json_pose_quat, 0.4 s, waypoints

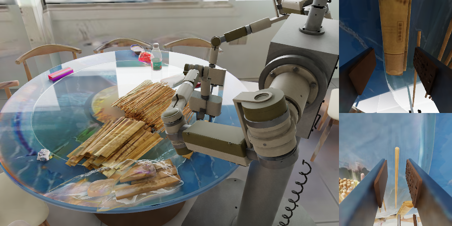R 432 -362 62, -6 35 -94, -98 -18 0, 23. L 349 -138 74, 2 -14 -99, 100 8 1, 51. Camera -47 888 938, 40 -70 -60, -87 -50 0
{"right": {"position": [0.432, -0.362, 0.062], "rotation": [0.115, -0.757, 0.628, 0.138], "gripper": 0.023}, "left": {"position": [0.349, -0.138, 0.074], "rotation": [0.056, 0.677, 0.732, -0.046], "gripper": 0.051}}

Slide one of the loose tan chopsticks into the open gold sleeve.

{"right": {"position": [0.432, -0.362, 0.045], "rotation": [0.116, -0.755, 0.631, 0.138], "gripper": 0.024}, "left": {"position": [0.347, -0.138, 0.057], "rotation": [0.056, 0.677, 0.732, -0.047], "gripper": 0.049}}
